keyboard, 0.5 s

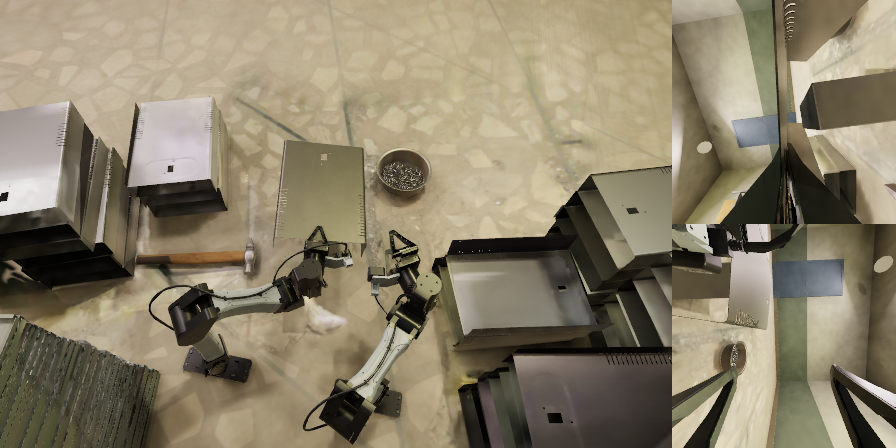R 145 1015 563, -37 1 93, 1 -100 1, 97. L -48 1078 644, 11 1 99, -12 99 0, 3. Camera 1364, 0 85 53, 100 0 0

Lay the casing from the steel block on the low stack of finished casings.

L> r1 x3
